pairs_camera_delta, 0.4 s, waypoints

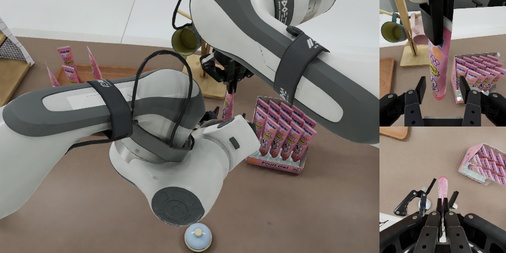R 83 -80 679, 1 57 82, 98 -16 10, 5. L 88 -25 753, 31 -38 87, 94 27 -21, 57. Camera 851, -1 -57 -82

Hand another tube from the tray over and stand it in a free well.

R: position x=+35 y=+1 z=+33 rotation rx=-0.1 ry=-4.8 rz=-7.2 grip=-5 | L: position x=-48 y=+11 z=-14 rotation rx=+0.0 ry=-2.7 rz=-2.8 grip=+1
